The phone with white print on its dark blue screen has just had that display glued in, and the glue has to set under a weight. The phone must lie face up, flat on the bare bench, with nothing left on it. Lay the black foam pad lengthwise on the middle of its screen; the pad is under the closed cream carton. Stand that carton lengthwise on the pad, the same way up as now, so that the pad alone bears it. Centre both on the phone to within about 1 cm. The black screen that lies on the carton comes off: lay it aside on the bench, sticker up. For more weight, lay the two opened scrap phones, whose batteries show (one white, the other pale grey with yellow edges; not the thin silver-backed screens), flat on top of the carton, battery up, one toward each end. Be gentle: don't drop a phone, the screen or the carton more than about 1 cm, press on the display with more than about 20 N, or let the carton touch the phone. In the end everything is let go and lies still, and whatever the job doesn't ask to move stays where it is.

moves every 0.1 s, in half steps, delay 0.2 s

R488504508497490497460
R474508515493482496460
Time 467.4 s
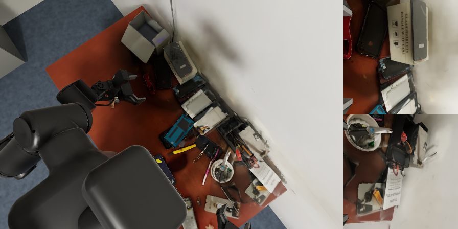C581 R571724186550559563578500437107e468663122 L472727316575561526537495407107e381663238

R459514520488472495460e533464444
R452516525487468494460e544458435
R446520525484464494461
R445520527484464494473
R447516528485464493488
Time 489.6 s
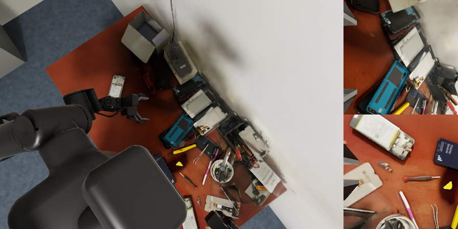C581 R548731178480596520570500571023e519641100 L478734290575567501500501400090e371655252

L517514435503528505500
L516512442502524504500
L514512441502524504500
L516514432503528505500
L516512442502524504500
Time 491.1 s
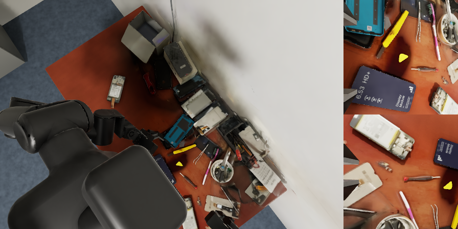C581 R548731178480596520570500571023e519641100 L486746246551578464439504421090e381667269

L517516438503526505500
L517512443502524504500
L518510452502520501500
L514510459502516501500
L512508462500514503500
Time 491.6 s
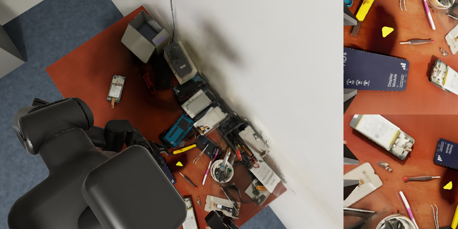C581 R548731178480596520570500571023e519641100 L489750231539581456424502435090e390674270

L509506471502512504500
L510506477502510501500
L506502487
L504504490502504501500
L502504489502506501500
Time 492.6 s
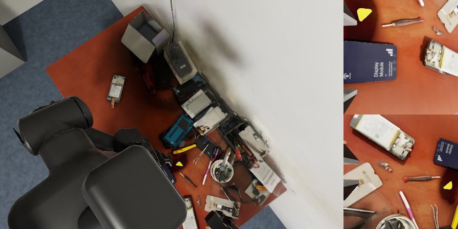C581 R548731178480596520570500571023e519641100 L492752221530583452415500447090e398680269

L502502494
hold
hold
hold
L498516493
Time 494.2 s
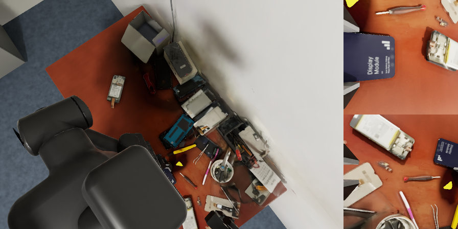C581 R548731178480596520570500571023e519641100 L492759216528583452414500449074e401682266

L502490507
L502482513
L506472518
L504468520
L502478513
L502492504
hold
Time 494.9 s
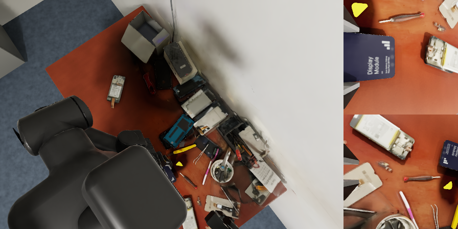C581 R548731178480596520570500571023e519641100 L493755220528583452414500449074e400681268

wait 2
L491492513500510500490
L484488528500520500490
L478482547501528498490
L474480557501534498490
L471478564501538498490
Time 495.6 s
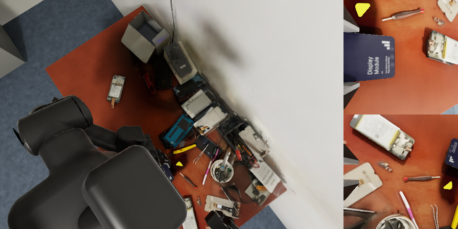C581 R548731178480596520570500571023e519641100 L490753223523583449409499458074e400680274

L471480567501538498490
L472480566503536497490
L471480564504536498490
L469480563503538500490
L472480563501538498490
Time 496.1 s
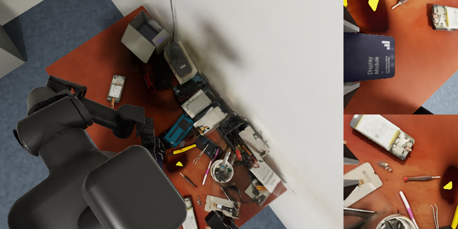C581 R548731178480596520570500571023e519641100 L481747237505583444401500490074e400674292

L476486564501536498490
L479490561503536500490
L484496555503538500490
L486498549501538498490
L491502547501536498490
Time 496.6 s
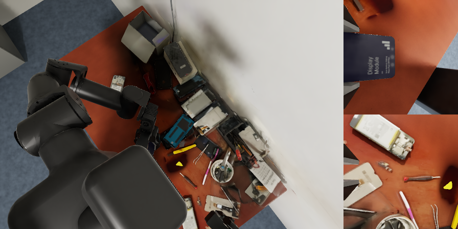C581 R548731178480596520570500571023e519641100 L473743250486583445403500524074e404668304

L492504546501536498490
L496504541500538500490
L498506538500538500490
L501508538501536498490
L501508538500536500490
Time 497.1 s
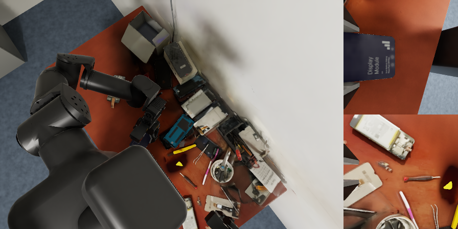C581 R548731178480596520570500571023e519641100 L469744261468583454417500556074e413669308

L500512537498536499490
L501518535498538499490e560496520
L500536534500536500490e566498515
L503550537501532498490
L504554522503518500490
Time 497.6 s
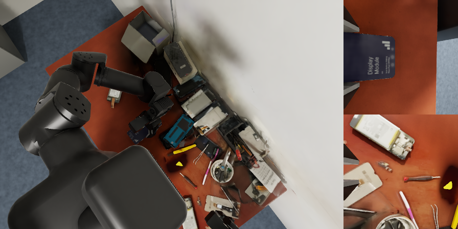C581 R548731178480596520570500571023e519641100 L467748270455583466440501580074e425670310

L503550505
L503530497
L501512498
L501502498498500499514
L501500498498500499514e506494508
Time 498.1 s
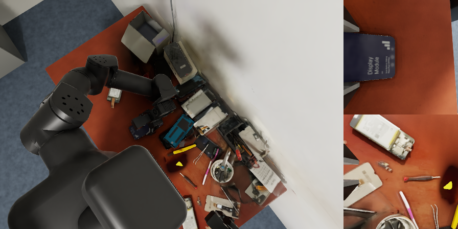C581 R548731178480596520570500571023e519641100 L467759274452583472449499586074e434673309

L501500498500500500511e506494508
hold
hold
hold
hold
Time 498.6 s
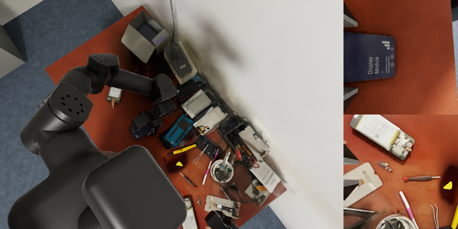C581 R548731178480596520570500571023e519641100 L468759274452583472450499586086e435672310

L502476501
L503454503
L511446512
L518446516
L515468513
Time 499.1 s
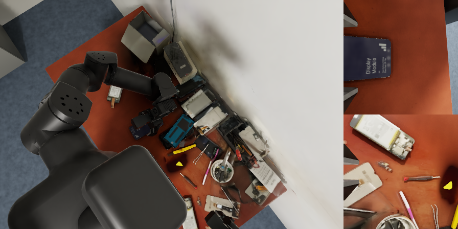C581 R548731178480596520570500571023e519641100 L468753274451583472450500586086e434670311

L506490508e507486514
Le508490509
hold
hold
hold
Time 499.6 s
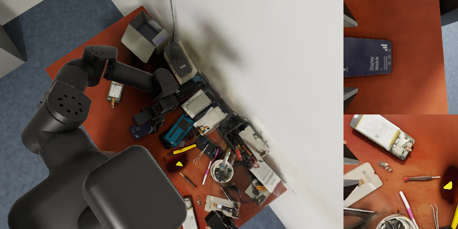C581 R548731178480596520570500571023e519641100 L470748276452583472450500586086e433667315

hold
L506494511503492500500
L512486523507484498500
L518476540511474496500
L520470547514468496500
L522468551515466495500e467456532
L523468549515466495500e468454531
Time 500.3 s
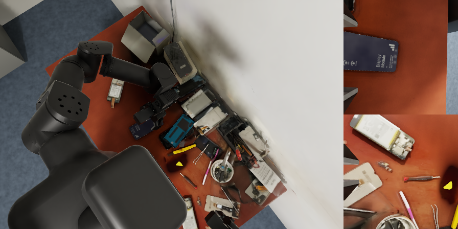C581 R548731178480596520570500571023e519641100 L473744281457585471438496578086e430664318

L522468554517466496500
L524468552515466495500
L524468555515466495500
L524470555514466496500
L525474556514466496500
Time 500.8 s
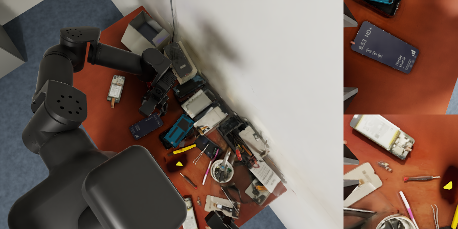C581 R548731178480596520570500571023e519641100 L479736293470591471417490554086e422654323

L527476558515466495500
L528476559515466495500
L530476560515466495500
L533478563515466495500
L534480564514466496500
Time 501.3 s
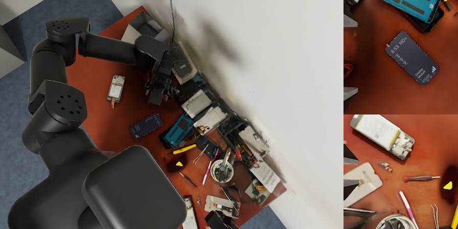C581 R548731178480596520570500571023e519641100 L486730308482595475404488525086e417648326

L536482566514468496500
L537486567515468495500
L527490545511480496500
L526494544508480497500
L532494557511474496500
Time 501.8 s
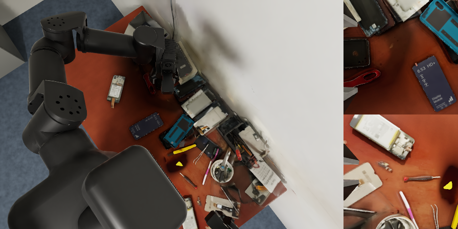C581 R548731178480596520570500571023e519641100 L494726323491598483401490495086e417647327

L528494551511478496500
L532496549508480497500
L535498560511476496500
L534496556511478496500
L530498545508482497500
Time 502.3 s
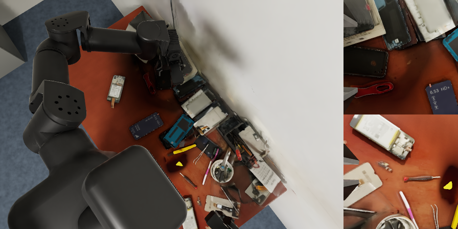C581 R548731178480596520570500571023e519641100 L500726335495599490403493475086e421648327

L527500542508484497500e524518494
L524498539507486498500e521516494
L518500529504488498500
L514500523504490498500
L509500514504494498500
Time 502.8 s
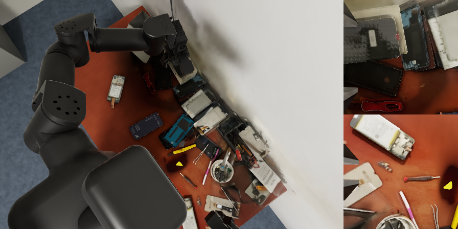C581 R548731178480596520570500571023e519641100 L506725346498600496408497461086e426651326

L508500512503496500500
L509500514501496498500
L509500514501494498500
L508500512
L508498512503496500500
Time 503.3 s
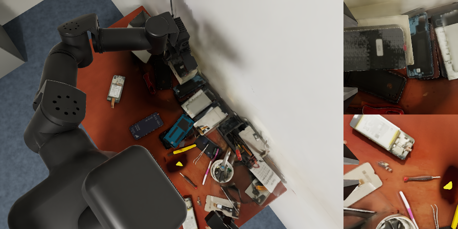C581 R548731178480596520570500571023e519641100 L508726349499600498410498456086e428652326

L508498512504496498500
L508500512503496500500
L505500507
L503500503
hold
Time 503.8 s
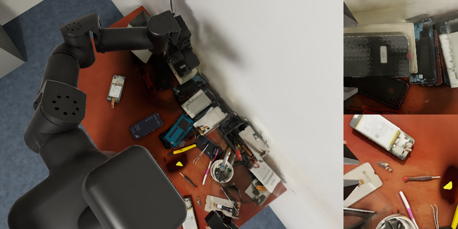C581 R548731178480596520570500571023e519641100 L510725352500600500412500453086e430652326

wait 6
L499516502
L497532500
L497536497
L498532496
L498520499
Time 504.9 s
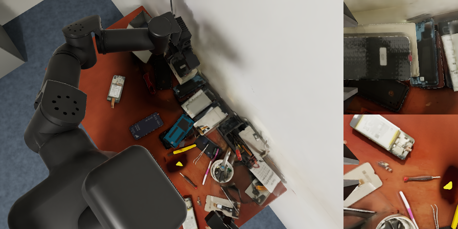C581 R548731178480596520570500571023e519641100 L510729352500600500412500453086e431653325

L498512499
L500504500501502498471
L501502498501502498471
L498502499500500500479
L498502499500500500489
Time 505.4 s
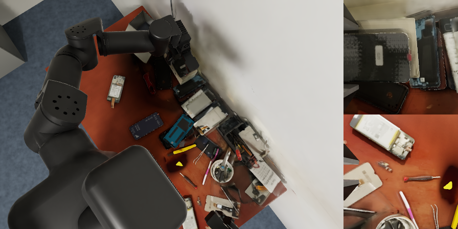C581 R548731178480596520570500571023e519641100 L510732352500600500412500453075e432654325

L498502499500500500489
L498500499500500500489
L500486500
L500474500
L502462501
L503454503
L503468503
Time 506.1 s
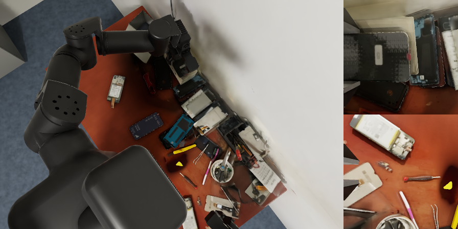C581 R548731178480596520570500571023e519641100 L509730351499600500412499453070e431654325

L505486504
L502496501
L502496501
hold
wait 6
L476498485
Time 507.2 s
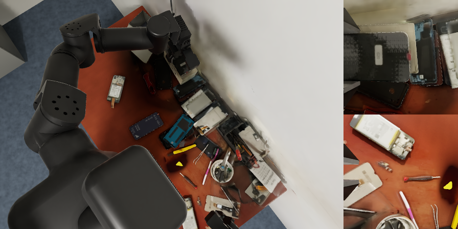C581 R548731178480596520570500571023e519641100 L510725352500600500412500453070e429652326

L451498471
L435500465
L429502462499502502490
L429502462
L453502478
L454502476502502501490
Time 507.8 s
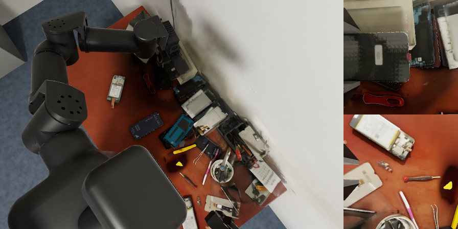C581 R548731178480596520570500571023e519641100 L498724345501600500411500453070e417647326

L445500468
L428502464500504503490
L450502478
L449504482
L440504480
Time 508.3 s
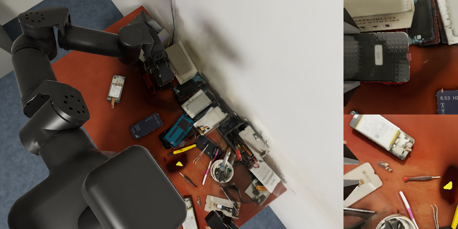C581 R548731178480596520570500571023e519641100 L485723338500600500411500455070e406638326

L422506480
L447506488
L446510495500502503490
L435514496
L416516502500502503490
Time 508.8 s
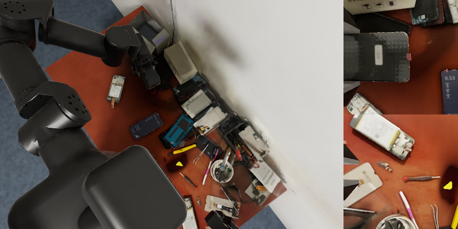C581 R548731178480596520570500571023e519641100 L473724335501600501410501456070e399626325

L442512500
L445514508
L440520514499502502490
L422524525
L447516515
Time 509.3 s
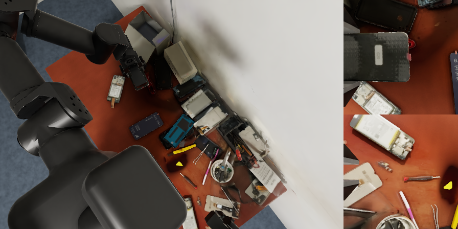C581 R548731178480596520570500571023e519641100 L459727335501600500410501457070e396614325

L452518519500502503490e506476502
L447524528e507480504
L428530538
L450520521
L453518523
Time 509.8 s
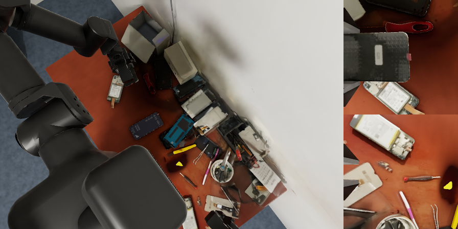C581 R548731178480596520570500571023e519641100 L446732341501600500409501459070e396608324

L447524531500502500490
L431528540
L453520523
L458522524
L454530532500502500490
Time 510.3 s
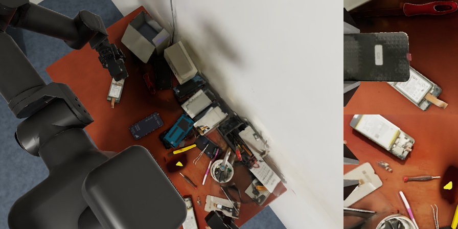C581 R548731178480596520570500571023e519641100 L434736349500600500409501459070e395608324

L439534543
L461524524
L464526527
L459534536500502500490
L449540546
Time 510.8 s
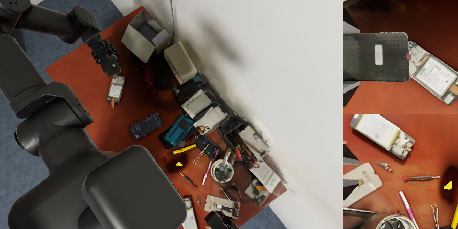C581 R548731178480596520570500571023e519641100 L424742356500600500408500460070e395613324

L469526529
L476534524500500500490
L474550530
L472552529
L490550515
